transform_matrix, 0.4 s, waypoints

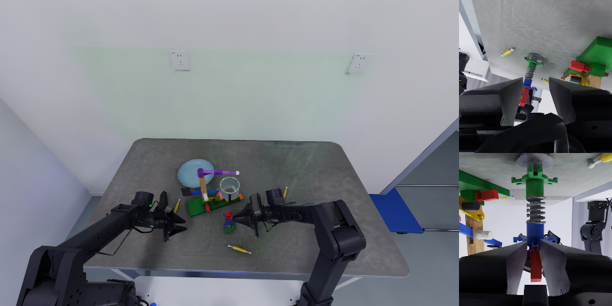R 279 -58 105, -7 96 -26, -100 -7 1, 14. L 244 149 114, 13 -80 -59, 91 33 -25, 31. Camera -75 -39 849, 70 1 -71, 2 -100 0
right matrix: 0.012 -0.997 -0.074 0.279 -0.256 -0.074 0.964 -0.058 -0.967 0.007 -0.257 0.105; gripper: 0.014
left matrix: -0.394 0.910 0.129 0.244 0.505 0.332 -0.797 0.149 -0.768 -0.249 -0.590 0.114; gripper: 0.031

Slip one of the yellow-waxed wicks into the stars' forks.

right gripper: 0.000
left matrix: -0.677 0.723 0.137 0.257 0.557 0.625 -0.547 0.230 -0.481 -0.294 -0.826 0.094; gripper: 0.033
